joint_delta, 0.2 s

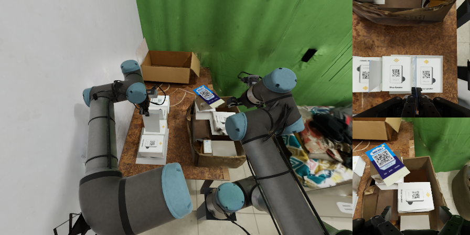R joints -73 -54 -113 -76 83 -163, 373 -282 429, 47 1 -88, -2 -100 -2, 87. L joints -70 -74 -105 -93 87 -70, 396 205 326, -2 -5 -100, -100 0 2, 3. Camera -126 3 962, 62 4 -78, 4 -100 -2

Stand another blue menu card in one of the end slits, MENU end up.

L495487486515501495497
